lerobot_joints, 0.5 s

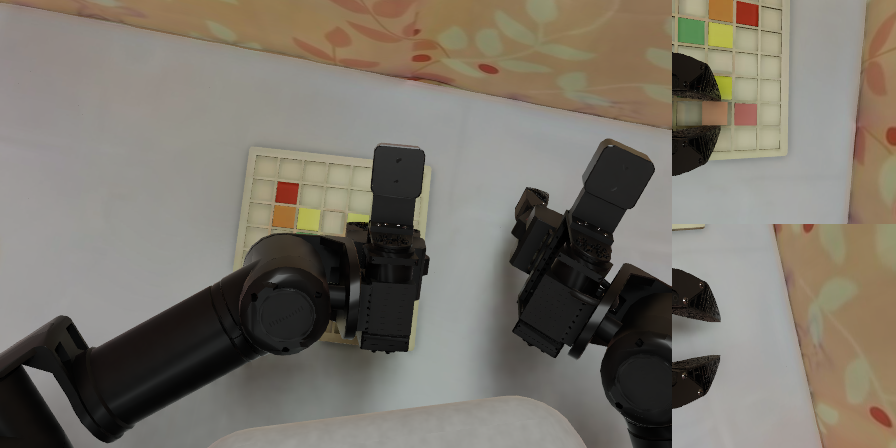R joints 3 -21 17 -121 -75 47 -75, 401 -191 67, 52 -16 -84, -31 -95 -1, 33. L joints -16 17 -52 -104 86 33 83, 354 -1 23, 42 1 -91, 3 -100 0, 23. Camera 169 27 1013, 18 3 -98, 14 -99 0
{"right_j1.pos": 3.5, "right_j2.pos": -21.2, "right_j3.pos": 16.8, "right_j4.pos": -121.5, "right_j5.pos": -75.3, "right_j6.pos": 46.5, "right_j7.pos": -74.8, "right_grip.pos": 36, "left_j1.pos": -16.3, "left_j2.pos": 16.9, "left_j3.pos": -51.7, "left_j4.pos": -104.2, "left_j5.pos": 85.5, "left_j6.pos": 33.2, "left_j7.pos": 82.8, "left_grip.pos": 25}

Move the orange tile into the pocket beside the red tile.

{"right_j1.pos": 3.5, "right_j2.pos": -21.2, "right_j3.pos": 16.8, "right_j4.pos": -121.5, "right_j5.pos": -75.3, "right_j6.pos": 46.5, "right_j7.pos": -74.8, "right_grip.pos": 37, "left_j1.pos": -17.1, "left_j2.pos": 17.3, "left_j3.pos": -52.6, "left_j4.pos": -104.0, "left_j5.pos": 85.6, "left_j6.pos": 32.3, "left_j7.pos": 82.4, "left_grip.pos": 22}
